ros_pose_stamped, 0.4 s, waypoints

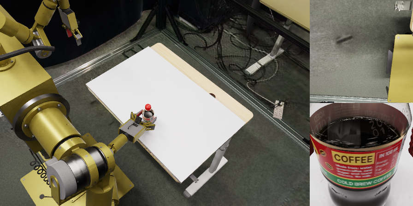R 450 -153 78, 91 25 -33, 26 -96 0, 75. L 414 433 214, 0 1 -100, 1 -100 -1, 83. Camera -60 -743 1263, 40 43 -81, 74 -67 1
right_pose: {position: {x: 0.4499, y: -0.1527, z: 0.0778}, orientation: {x: -0.810, y: -0.110, z: -0.572, w: 0.075}}
right_gripper: {position: 0.0748}
left_pose: {position: {x: 0.4142, y: 0.4330, z: 0.2135}, orientation: {x: -1.000, y: -0.006, z: 0.000, w: 0.003}}
left_gripper: {position: 0.0830}

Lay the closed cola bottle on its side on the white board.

right_pose: {position: {x: 0.4517, y: -0.1524, z: 0.0823}, orientation: {x: -0.816, y: -0.111, z: -0.562, w: 0.076}}
right_gripper: {position: 0.0213}
left_pose: {position: {x: 0.4158, y: 0.4315, z: 0.2145}, orientation: {x: -1.000, y: -0.006, z: -0.001, w: 0.002}}
